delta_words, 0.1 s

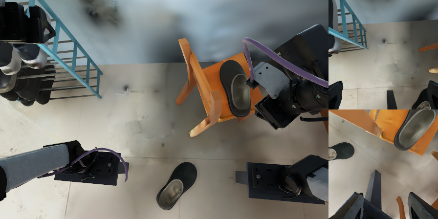R 218 473 147, -9 98 16, 78 -3 62, 47. L -331 338 297, 2 89 46, 100 1 -6, 90. Camera 1079, -8 95 30, 100 8 0

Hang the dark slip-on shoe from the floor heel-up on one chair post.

R left 18 down 21 near 17 ccw 6 tipright 1 close 1
